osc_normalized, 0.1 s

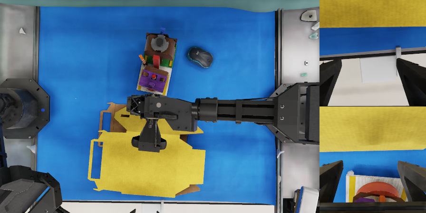R 18 12 68, 3 0 -100, 7 100 0, 64. L -314 31 114, 28 -2 -96, -7 -100 0, 63. Camera 3 -3 722, 2 0 -100, 2 -100 0

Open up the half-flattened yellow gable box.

[0.005, 0.004, -0.040, 0.000, 0.000, 0.000, -1.00, 0.000, 0.000, 0.000, 0.000, 0.000, 0.000, -0.98]
